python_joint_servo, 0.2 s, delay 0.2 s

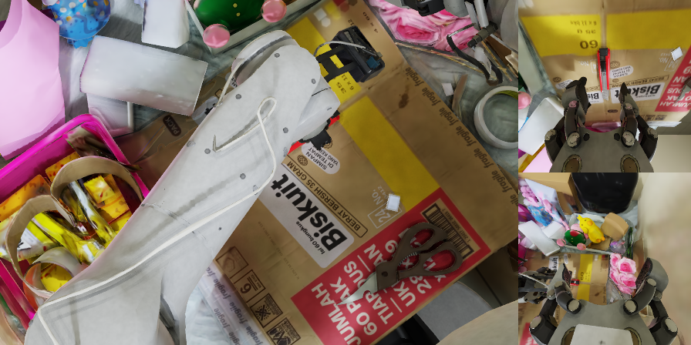R joints -88 -78 93 -127 -77 -2 64, 461 -257 269, 82 8 -57, 12 -99 3, 121. L joints 19 -89 3 -62 31 -22 -59, 390 -79 88, 1 -21 -98, -100 -5 1, 54. Camera 237 99 968, 14 -9 -99, -54 -84 0
right.servo_j([-1.542, -1.365, 1.631, -2.217, -1.352, -0.037, 1.116])
right.gripper.move(0.121)
left.servo_j([0.332, -1.561, 0.059, -1.077, 0.533, -0.381, -1.027])
left.gripper.move(0.054)

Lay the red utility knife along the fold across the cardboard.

left.servo_j([0.331, -1.533, 0.008, -1.137, 0.531, -0.376, -1.083])
